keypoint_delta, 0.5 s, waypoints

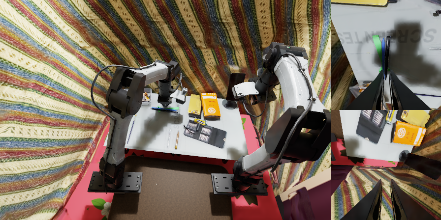R 354 523 483, 5 98 20, -12 -19 97, 21. L 2 684 608, 2 99 10, -11 10 -99, 15. Camera 746, 0 77 64, 100 0 0

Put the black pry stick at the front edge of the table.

R500500500499500500499500500 L572501503490498482493505473
